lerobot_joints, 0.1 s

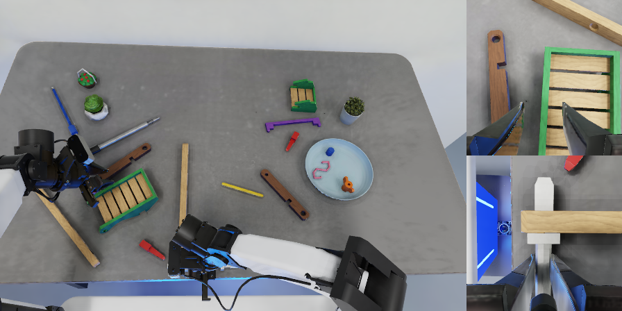R joints 63 102 60 -34 -5 -28, 151 22 15, -1 25 -97, 100 3 0, 13. L joints 7 88 57 -38 34 57, 340 248 97, 34 -52 -78, -82 -57 2, 34. Camera 3 -1 842, 48 -7 -88, -1 -100 8
{"right_j1.pos": 63.4, "right_j2.pos": 102.1, "right_j3.pos": 60.4, "right_j4.pos": -34.5, "right_j5.pos": -5.3, "right_j6.pos": -28.4, "right_grip.pos": 15, "left_j1.pos": 7.2, "left_j2.pos": 88.0, "left_j3.pos": 57.4, "left_j4.pos": -38.3, "left_j5.pos": 34.4, "left_j6.pos": 56.7, "left_grip.pos": 40}

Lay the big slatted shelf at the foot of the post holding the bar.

{"right_j1.pos": 63.4, "right_j2.pos": 102.1, "right_j3.pos": 60.4, "right_j4.pos": -34.5, "right_j5.pos": -5.3, "right_j6.pos": -28.4, "right_grip.pos": 0, "left_j1.pos": 9.3, "left_j2.pos": 88.6, "left_j3.pos": 57.6, "left_j4.pos": -39.9, "left_j5.pos": 37.5, "left_j6.pos": 62.6, "left_grip.pos": 40}
